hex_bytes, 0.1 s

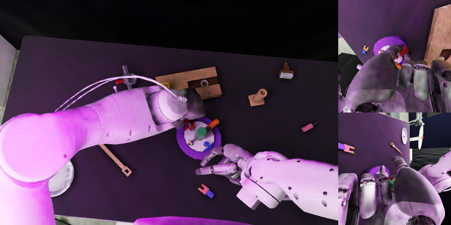R 91 815 57, -77 57 -28, -38 -77 -52, 34, tips -49 -73 199, -45 -117 200, -24 -78 97, -4 -79 90, 16 -86 80. L 53 885 208, -15 99 -6, 75 16 64, 13, tips -40 89 191, -41 111 192, -24 82 99, -5 83 92, 16 87 82. Camera 953, 0 97 26, 100 0 0

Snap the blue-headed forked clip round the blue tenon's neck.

8117DE8067D67898CC9CD800800800800800800800800800800800800800800800800800800800800800FFF800800800800800800800800800800800800800800800
